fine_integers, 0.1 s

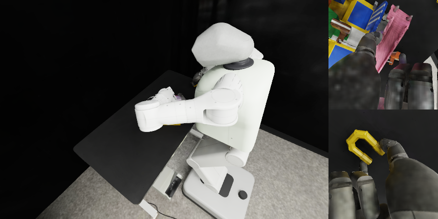R 313 -457 38, -8 -22 -97, -95 30 1, 43, tips -50 -71 199, -49 -127 200, -24 -79 96, -4 -83 91, 16 -88 80. L 321 -64 158, 44 -75 -50, -90 -38 -22, 52, tips -49 65 200, -48 126 200, -25 76 100, -5 79 94, 14 83 85. Camera -22 656 935, 36 -57 -74, -84 -54 0
31299,-45669,3761,17428,-23645,1889,4340,-4964,-7063,19897,-4872,-12693,20029,-2391,-7858,9610,-436,-8269,9051,1643,-8806,7974,32066,-6376,15840,19426,-14708,12903,5151,-4928,6469,19960,-4821,12587,19958,-2493,7647,9952,-474,7869,9417,1407,8250,8461

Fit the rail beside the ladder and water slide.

31485,-45247,4047,17268,-23804,1753,2872,-4990,-7015,19907,-4872,-12693,20029,-2391,-7859,9609,-426,-8254,9067,1633,-8821,7960,32113,-6469,15952,19541,-14450,12954,3123,-4693,6998,19855,-4641,12065,19875,-2494,7648,9950,-477,7875,9410,1407,8250,8461
